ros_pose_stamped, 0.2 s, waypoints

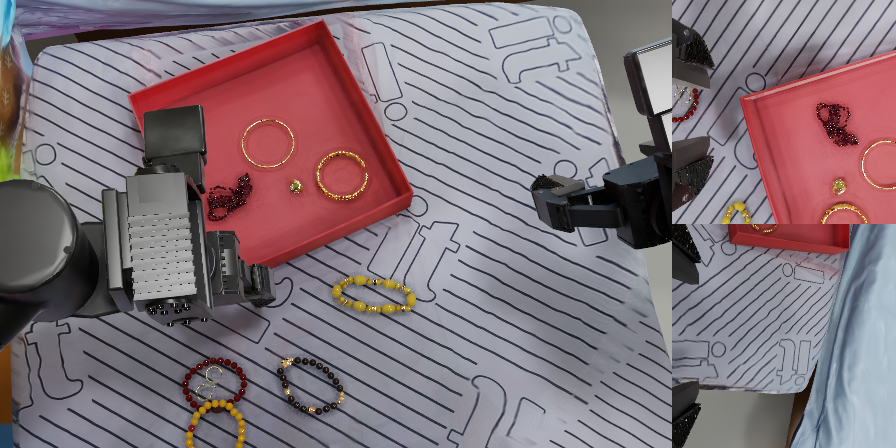R 410 -248 173, 58 1 -82, 15 -98 9, 82. L 363 124 84, 6 -1 -100, -5 -100 1, 44. Camera 160 40 869, 31 -6 -95, -18 -98 0
right_pose: {position: {x: 0.4099, y: -0.2480, z: 0.1735}, orientation: {x: 0.949, y: 0.085, z: 0.301, w: 0.023}}
right_gripper: {position: 0.0824}
left_pose: {position: {x: 0.3630, y: 0.1242, z: 0.0841}, orientation: {x: 0.999, y: -0.027, z: 0.029, w: 0.006}}
left_gripper: {position: 0.0439}

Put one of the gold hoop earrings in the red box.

right_pose: {position: {x: 0.4101, y: -0.2490, z: 0.1733}, orientation: {x: 0.949, y: 0.085, z: 0.301, w: 0.024}}
left_pose: {position: {x: 0.3058, y: 0.1444, z: 0.0560}, orientation: {x: 1.000, y: -0.015, z: 0.006, w: 0.001}}
left_gripper: {position: 0.0283}
